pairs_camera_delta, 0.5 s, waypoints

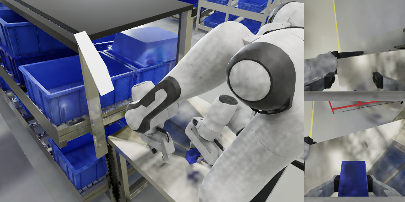R 185 226 949, -35 82 45, -39 -57 73, 41. L 28 205 857, 23 93 27, -49 -13 86, 72. Camera 843, 0 -79 -61

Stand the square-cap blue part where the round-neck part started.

R: position x=-2 y=+1 z=+0 rotation rx=-0.1 ry=+0.3 rz=+0.0 grip=-41 | L: position x=+0 y=+0 z=+0 rotation rx=+0.0 ry=+0.0 rz=+0.0 grip=+1
